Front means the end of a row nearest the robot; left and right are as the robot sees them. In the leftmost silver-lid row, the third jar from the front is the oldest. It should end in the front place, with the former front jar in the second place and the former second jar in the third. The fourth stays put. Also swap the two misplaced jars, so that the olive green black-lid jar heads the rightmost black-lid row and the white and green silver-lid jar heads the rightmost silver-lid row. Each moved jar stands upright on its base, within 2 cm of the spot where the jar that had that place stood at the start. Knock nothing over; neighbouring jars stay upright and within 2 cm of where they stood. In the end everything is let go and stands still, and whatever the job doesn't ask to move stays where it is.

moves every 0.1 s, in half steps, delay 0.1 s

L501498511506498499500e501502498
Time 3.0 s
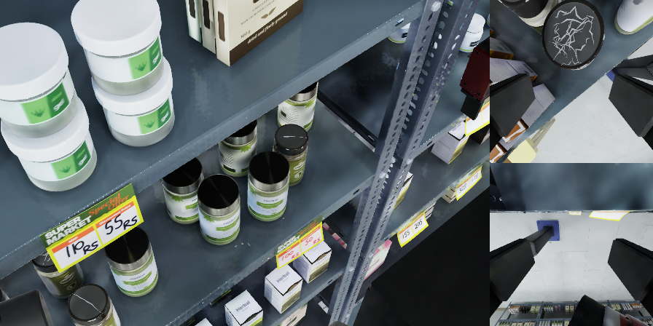C553 R603695423501600501578498562078e642677416 L419694307482595525597521490078e446686267

L511488541521494499500e503506492
L523474571539490495500e507512485
L539464584550490488500e510514480
L553456579549490482500e512514479
L553458562540494481500e509512482
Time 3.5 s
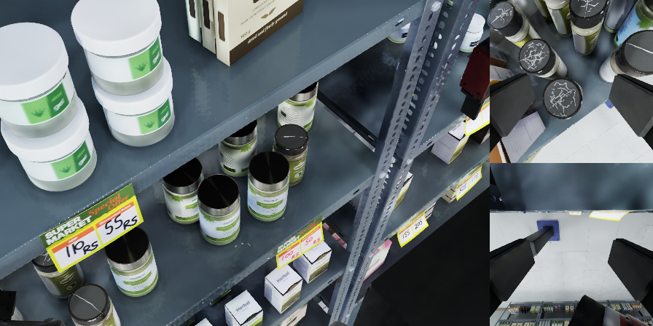C553 R603695423501600501578498562078e642677416 L426687324485584553599515504078e448688264

L537470537525498487500e504508488
L513490510506498495500e501502496
hold
hold
hold
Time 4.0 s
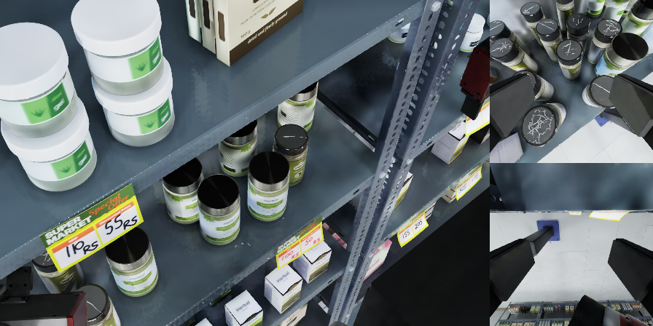C553 R603695423501600501578498562078e642677416 L432682331490576565599507508078e449689261

hold
L505500506503502500500e501502496
L518500526509506502500e501506488
L533504549512508501500e503510480
L552510561516512499500e502512474
L568514566518516496500e503514467
L574520555515516494500e502512468
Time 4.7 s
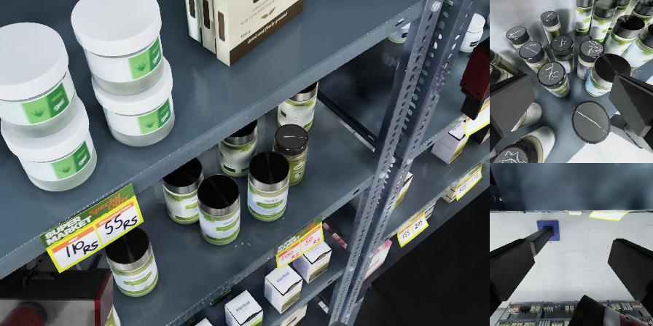C553 R603695423501600501578498562078e642677416 L442682343496567574600506500078e449691257

L574518545513516493500e502510471
L562518531512512491500e501508476
L538512517506508495500e501506483
L513508503e501502496
hold
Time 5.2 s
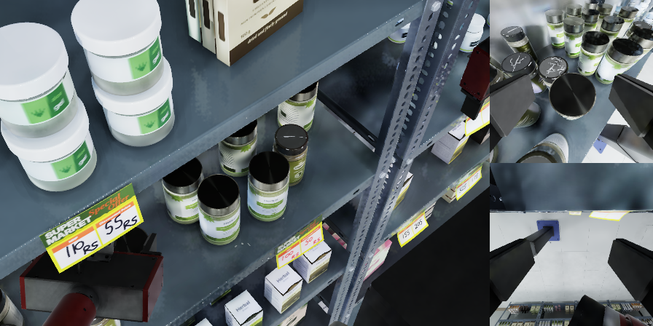C553 R603695423501600501578498562078e642677416 L457686352508559581599501490078e450694251

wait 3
L501510506
L501518508
L501522508
L501520508
L502514504
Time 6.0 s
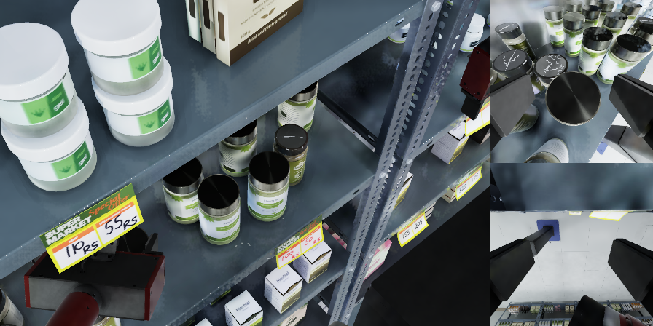C553 R603695423501600501578498562078e642677416 L457689354508558581599501490078e451694250

L502512504e518506504
L502514507498502499500e521508506
L504514505
L502512504
L502512504
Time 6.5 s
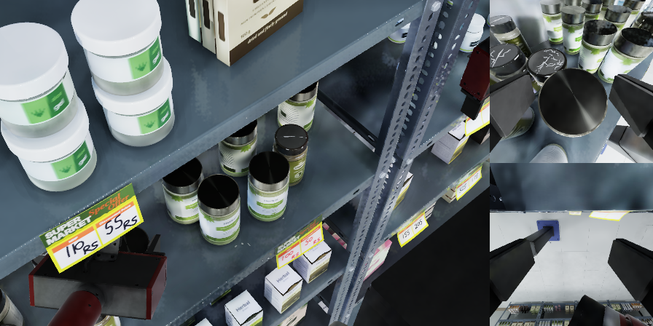C553 R603695423501600501578498562078e642677416 L457692356509559580599500489078e454696250

L502512504
L502510504
L500508503
L502504501500500500493
L500502500500500500493e512504504
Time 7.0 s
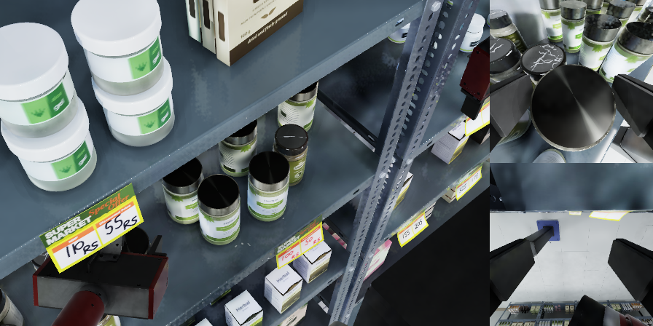C553 R603695423501600501578498562078e642677416 L457695357509559580599500489076e455696250

L500502500500500500486e512502504
L503500500500500500486
L500500500500500500486
L500500500500500500493
L500500500500500500493
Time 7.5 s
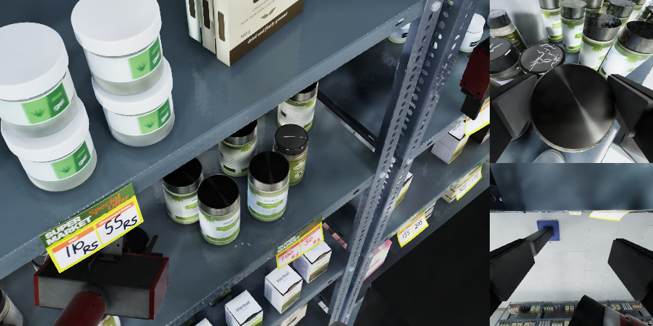C553 R603695423501600501578498562078e642677416 L457695357509559580599500489065e456696250

L501490498500500500493
L502482497
L504478498500494500490
L504478501502488501490
L506486502502494501490
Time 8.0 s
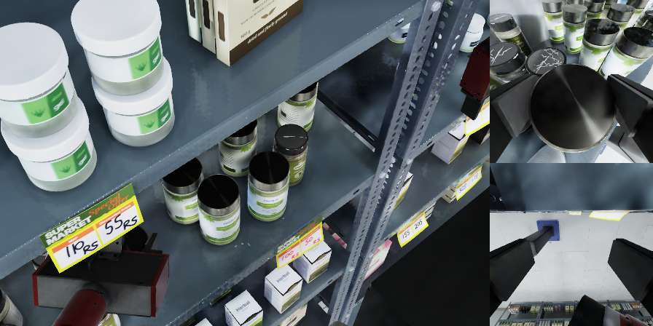C553 R603695423501600501578498562078e642677416 L457692356506559580600501492065e457696252

L504496501
Le509502505
Le509502505
hold
hold
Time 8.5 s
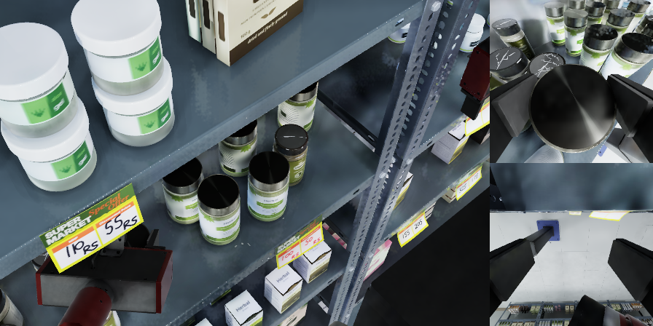C553 R603695423501600501578498562078e642677416 L458691356504559581600501494065e458696254

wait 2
L530498503500504500490e504500505
L597498509500516500490e503500515
L642498509500526497490e503498522
L614498503498522499490e502498520
L546498500500510500490e500498510
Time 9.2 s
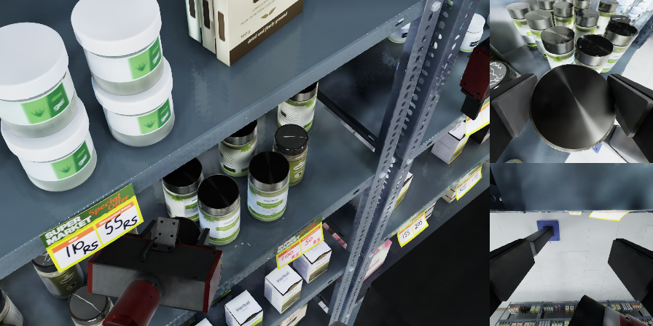C553 R603695423501600501578498562078e642677416 L478691357515559579598500481065e459696256

L507498501
hold
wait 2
L502508501502488501490
L503516500500476503490
L508520499500484500490
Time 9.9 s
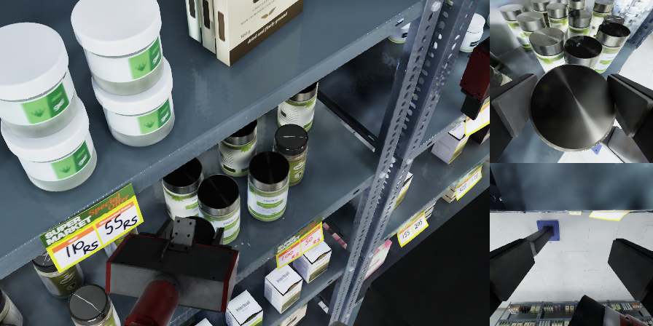C553 R603695423501600501578498562078e642677416 L481691358511559580599501486065e461697256

L508518499
L501516498
L498514499
L498508499498500499514
L501502498498500499514
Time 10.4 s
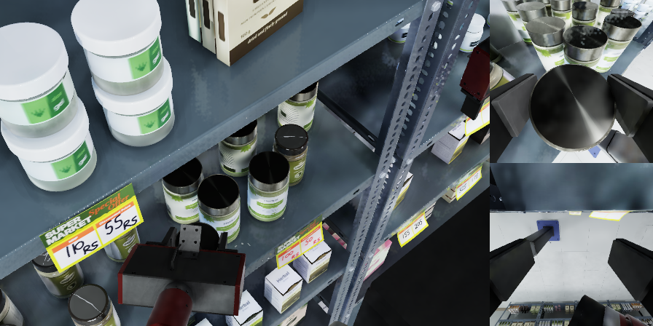C553 R603695423501600501578498562078e642677416 L482695357508559581600501490069e465699253

L500500500500500500505
hold
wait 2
L501490506
L500480510
L500476513
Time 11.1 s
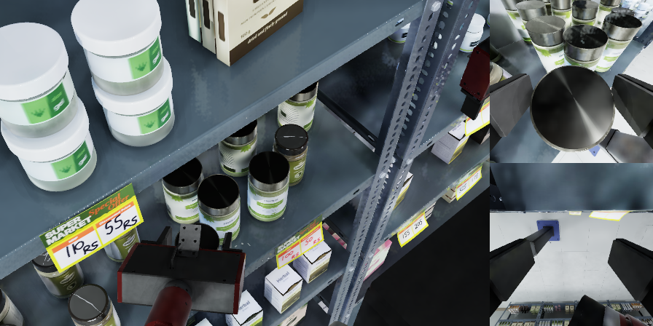C553 R603695423501600501578498562078e642677416 L482694358508559580599500490078e465698255

L502476514
L502474514
L503474512
L503476512
L501474511e483486528
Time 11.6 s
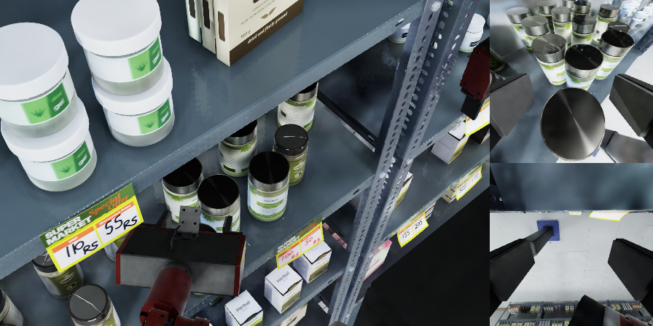C553 R603695423501600501578498562078e642677416 L483688361508559580600500490078e464696262

L502484507e485490516
L499494502
hold
hold
L507500508e502498507
L525500530501504498500e503492522
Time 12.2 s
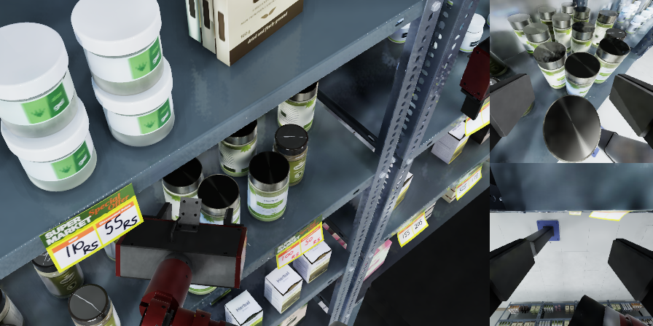C553 R603695423501600501578498562078e642677416 L483686362508559580600500490078e463694266

L550498557501512496500e505484542
L568500576501516496500e507474559
L580498585501516498500e508466567
L587500590498516499500e511458574
L585500589500516500500e515454572
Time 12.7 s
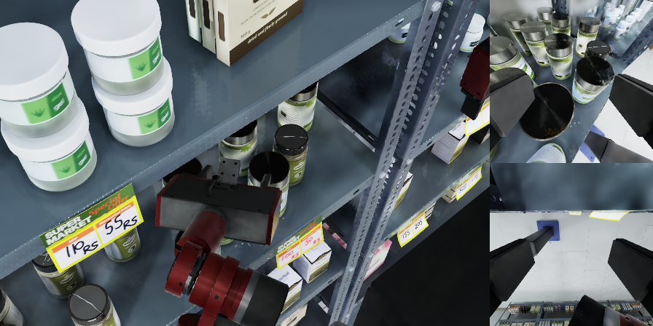C553 R603695423501600501578498562078e642677416 L499686380519559579598497479078e464688278

L579500581502514501500e515454565
L566502572502510504500e516454558
L550500559502508507500e516458548
L535500543501506506500e513468535
L519500525e508480522
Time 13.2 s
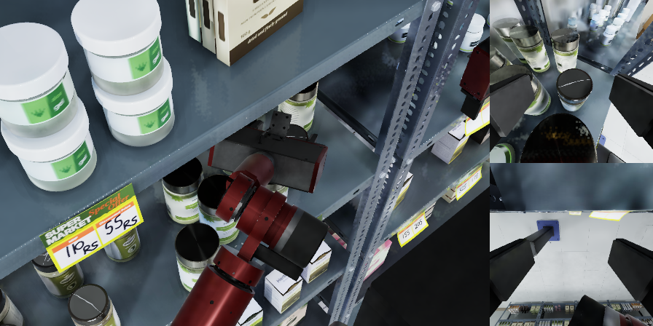C553 R603695423501600501578498562078e642677416 L516687400526558577595500469078e468677294

L505498509e502494507
hold
hold
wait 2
L504508505
L503518510
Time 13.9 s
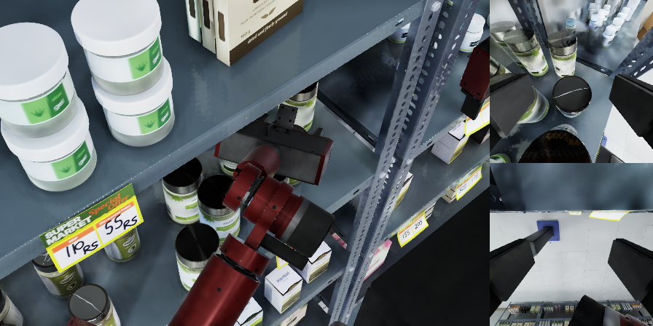C553 R603695423501600501578498562078e642677416 L518688402526559577595501468078e469675296

L503524510
L503524510e528512494
L504522508e531514493
L508524506
L503514502
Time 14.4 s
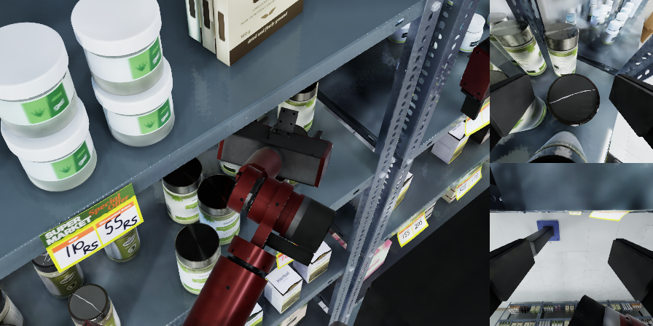C553 R603695423501600501578498562078e642677416 L519693405526558577595501468078e474677295

L503512502
L504516505
L502514504e520506498
L502510501e521506496
L503506500498500499493
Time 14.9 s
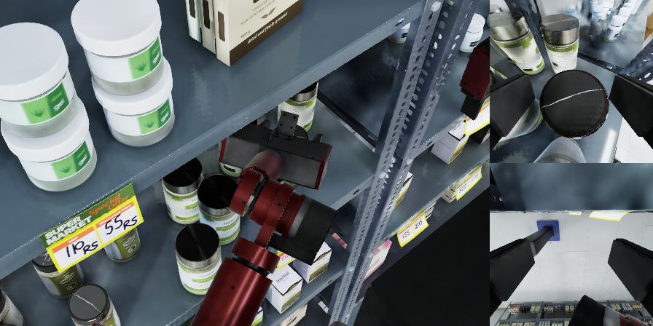C553 R603695423501600501578498562078e642677416 L519696406525559577595501468078e476678294

L500502500499500502493
L500500500500500500486
L502500501500500500486
L500502500500500500486
L500500500500500500486
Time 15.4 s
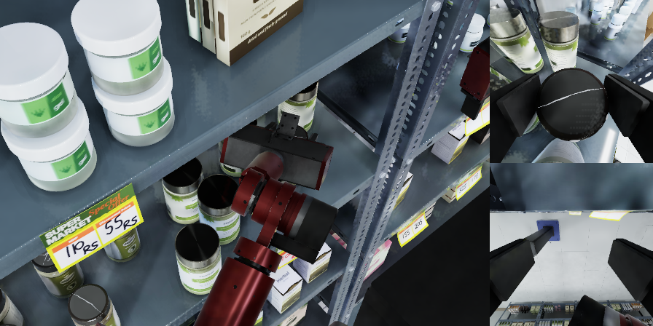C553 R603695423501600501578498562078e642677416 L519697406525559577595501468059e477678294

L500500500500500500486
L500500500500500500493
L500500500500500500493
L500490500500502500493
L503480500
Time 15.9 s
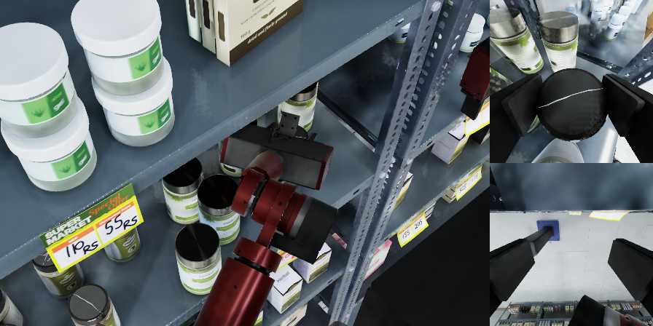C553 R603695423501600501578498562078e642677416 L519697406526559576595501468056e477678294

L510478500501508498490
L518480499500514497490
L516482499500514497490
L518482499502516497490
L508490499501510498490
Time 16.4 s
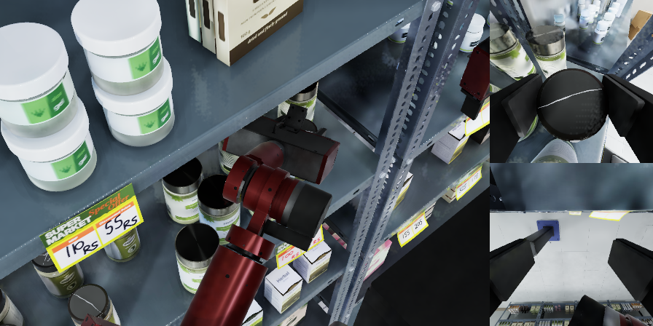C553 R603695423501600501578498562078e642677416 L524692405535558573591499458056e475675297

hold
hold
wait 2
L505500494e502504497
L514498475498506496490e503512490
L527496450493512492490e503522480
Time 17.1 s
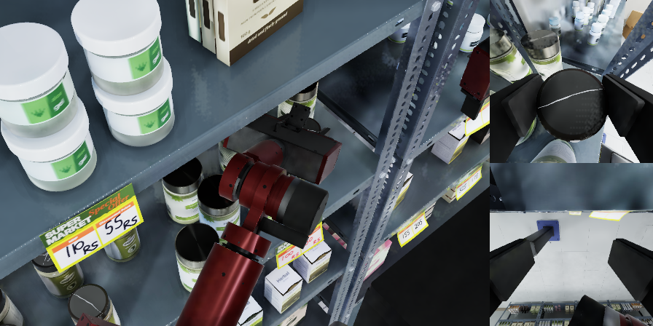C553 R603695423501600501578498562078e642677416 L525691404538558572589498454056e474675296

L531494428492516491490e505530471
L530486409493520489490e507538462
L523480396496522489490e508544453
L512476387499522492490e511544447
L498476382501522493490e511544443
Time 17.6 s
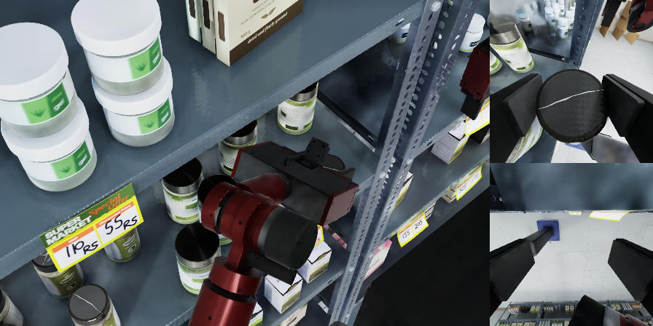C553 R603695423501600501578498562078e642677416 L532687380555558560578489439056e476684287

L487480381502520497490e514540440
L476486385506516502490e514536440
L470492388506516505490e515532441
L469500403505512506490e512526449
L473502421505508506490e510520455
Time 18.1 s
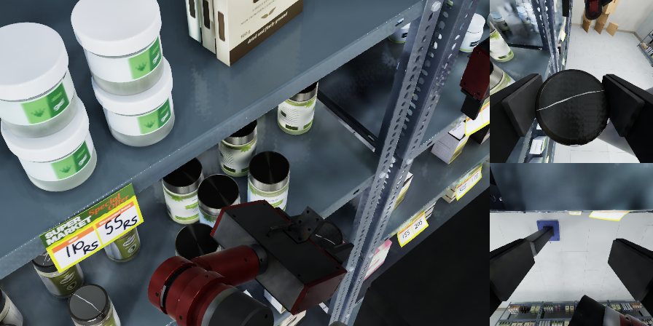C553 R603695423501600501578498562078e642677416 L527683349564558551566493425056e479693273

L478506440502506507490e509514466
L489504466502502504490e506508479
L497500488e503504490
hold
hold
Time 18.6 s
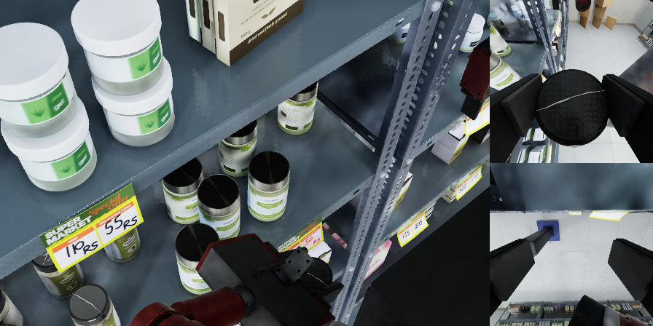C553 R603695423501600501578498562078e642677416 L523683338563559550564497423056e480696265

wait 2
L469508504498492499490e486502492
L392526512496474499490e452508468
L310538509492456501490e419510442
L262536492492446504490e401504425
L275522477495450506490e411496423
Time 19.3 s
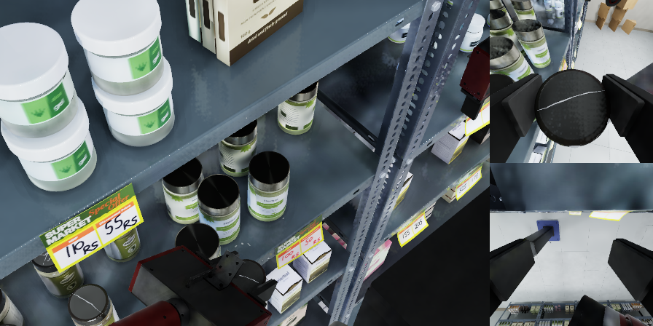C553 R603695423501600501578498562078e642677416 L495688339551561562580495440056e470697258

L352510476498468506490e443494446
L441504487499486502490e478498476
L490502497
hold
hold
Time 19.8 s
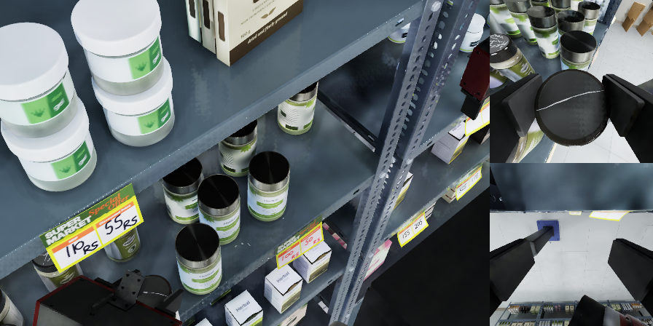C553 R603695423501600501578498562078e642677416 L469690336536563569590496457056e459697248

hold
L495502509500494500490
L490504520502490501490
L490504523503490500490
L490504523503488500490
L491506521502488501490
L491506521502488501490e526504512
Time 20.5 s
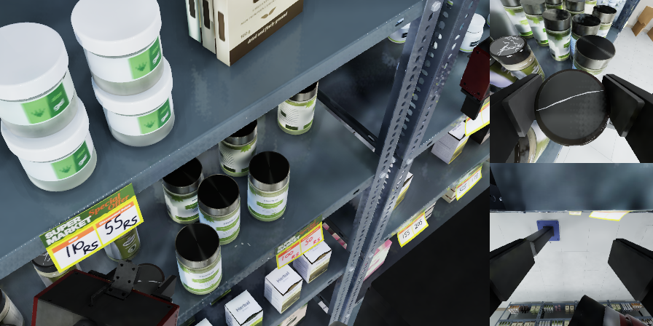C553 R603695423501600501578498562078e642677416 L466691341528561574594497466056e461698249

L491504521503488502490e529504512
L493502522503488502490
L491504521502488501490
L488504521502488501490
L488506521500488500490
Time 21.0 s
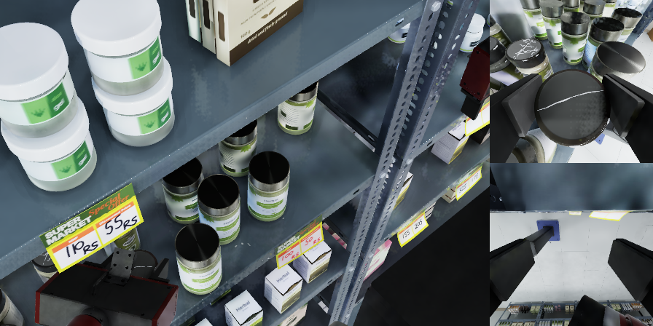C553 R603695423501600501578498562078e642677416 L463692347517560578598500478056e467699251

L491506521501488498490
L490504523501488498490e529502515
L490506520500486500490e529500518
L493504522502486501490
L493506522502488501490
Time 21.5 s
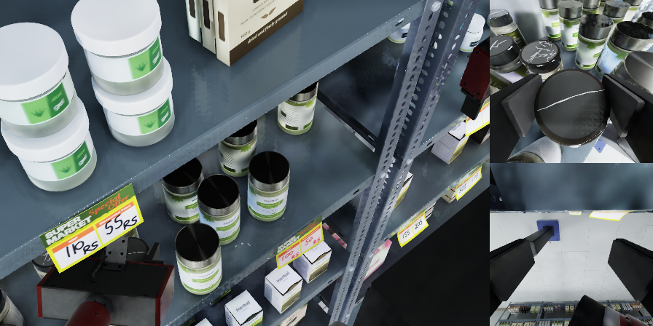C553 R603695423501600501578498562078e642677416 L459694353507560580600501491056e472699254

L495510516500492500490
L498516509500496500490
L499514504
L500514500e488502486
L501508498500500500515e487502490
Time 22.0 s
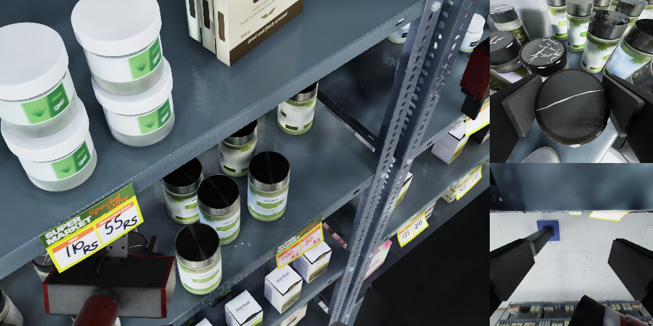C553 R603695423501600501578498562078e642677416 L458697356502559581600501497056e474699254

L498502499500500500515
L500500500500500500506
hold
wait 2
L500490500
L500482500
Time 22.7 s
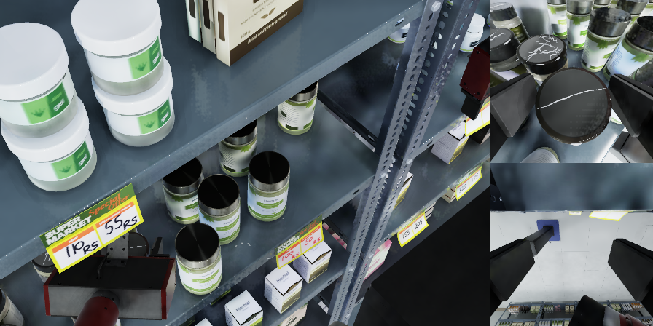C553 R603695423501600501578498562078e642677416 L458697356502559581600501497071e473699253

L500476503
L500476503
L500476503
L500476503e477494513
L499476502501500498507e476494512
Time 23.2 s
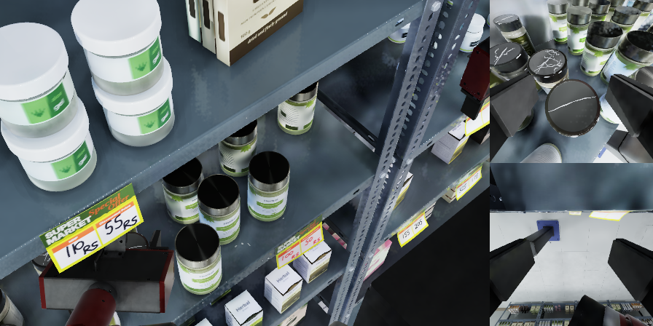C553 R603695423501600501578498562078e642677416 L458691356502559581600501497071e471698257

L497476500500500500507
L499486502
L499494502
hold
hold
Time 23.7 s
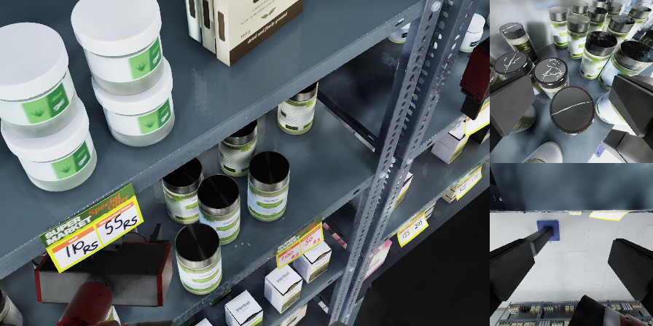C553 R603695423501600501578498562078e642677416 L458688356502559581600500497077e467697259

L531490509503510502500e486498499
L603480517506532502500e450490502
L645492506500546500500e426482503
L609508491495536504500e438482505
L539506492498514503500e473490502
L504500498
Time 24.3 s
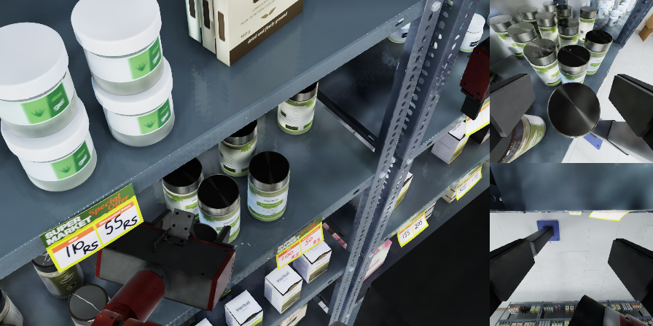C553 R603695423501600501578498562078e642677416 L483686357524559577595501470077e456694259

hold
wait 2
L500512500
L500522500
L500516500
L500516500
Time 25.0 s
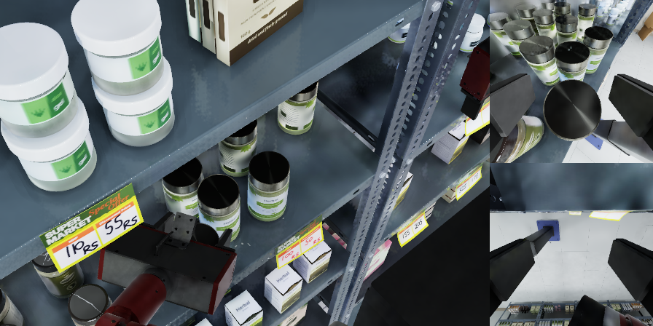C553 R603695423501600501578498562078e642677416 L483689357524559577595501470077e456695258

L500520500e523510487
L500518497e526510490
L504516498
L501516498
L501514498
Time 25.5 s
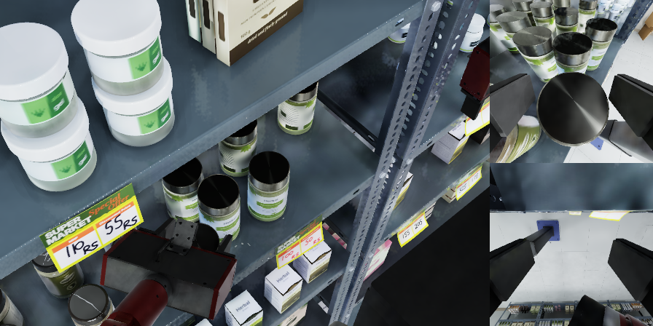C553 R603695423501600501578498562078e642677416 L483693357524558577595501470077e460697255

L500512500
L500512500
L501508498499500502493e516504499
L501504498499500502493e516504502
L503498500500500497486
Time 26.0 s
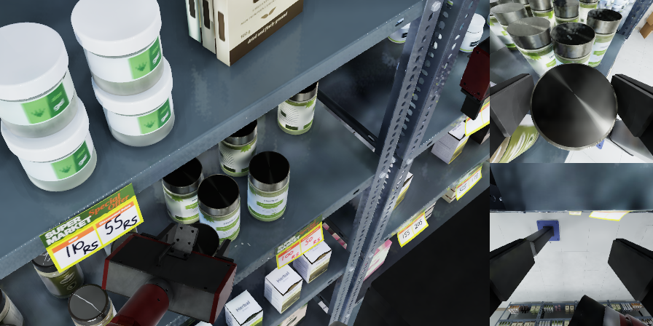C553 R603695423501600501578498562078e642677416 L483695357523559577595501470072e461698254

L500500500498500499486
L500500500500500500486
L500500500500500500493
L500502500500500500493
L500492500500500500493
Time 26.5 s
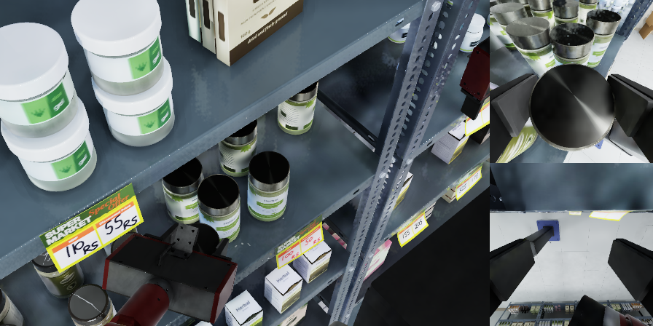C553 R603695423501600501578498562078e642677416 L483695357524559577595501470065e462698254

L500484500
L503480500
L506482495498502499490
L507486491496504499490
L509486489496506499490e512496520
